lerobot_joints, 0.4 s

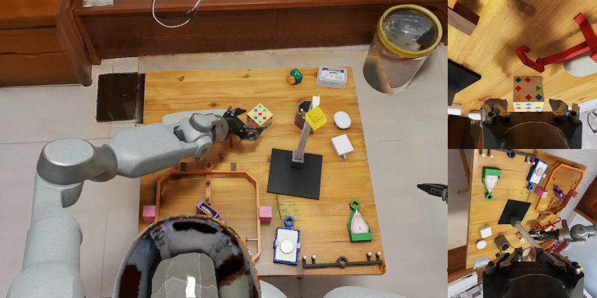R joints -37 -25 -36 95 -84 19 59, 329 -471 320, 47 64 -62, -31 77 56, 20. L joints 4 -75 77 -59 98 -7 6, 646 -120 53, 52 -57 -64, 74 67 0, 78. Camera -64 -32 1318, 44 0 -90, 0 -100 0
{"right_j1.pos": -37.0, "right_j2.pos": -25.2, "right_j3.pos": -36.5, "right_j4.pos": 94.8, "right_j5.pos": -84.2, "right_j6.pos": 19.3, "right_j7.pos": 58.6, "right_grip.pos": 19, "left_j1.pos": 3.9, "left_j2.pos": -74.6, "left_j3.pos": 77.4, "left_j4.pos": -59.3, "left_j5.pos": 97.6, "left_j6.pos": -6.7, "left_j7.pos": 5.9, "left_grip.pos": 76}

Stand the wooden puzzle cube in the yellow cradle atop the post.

{"right_j1.pos": -37.0, "right_j2.pos": -25.2, "right_j3.pos": -36.5, "right_j4.pos": 94.8, "right_j5.pos": -84.2, "right_j6.pos": 19.3, "right_j7.pos": 58.6, "right_grip.pos": 19, "left_j1.pos": 4.8, "left_j2.pos": -76.6, "left_j3.pos": 77.4, "left_j4.pos": -55.5, "left_j5.pos": 97.6, "left_j6.pos": -6.2, "left_j7.pos": 4.5, "left_grip.pos": 77}
